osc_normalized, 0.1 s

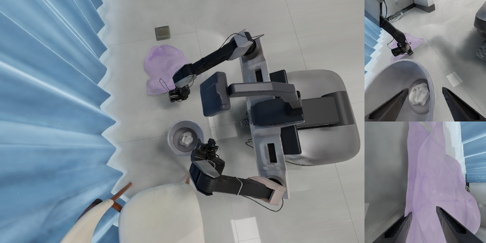R 331 -360 36, 22 -72 -65, 19 -63 76, 39. L 209 95 279, 3 -59 -81, -92 30 -26, 59. Camera 340 125 1298, -2 -15 -99, -99 10 0

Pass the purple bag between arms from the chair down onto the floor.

[-0.008, 0.031, 0.006, 0.065, 0.011, 0.002, 0.00, 0.008, -0.037, -0.037, -0.001, -0.004, 0.005, -0.27]
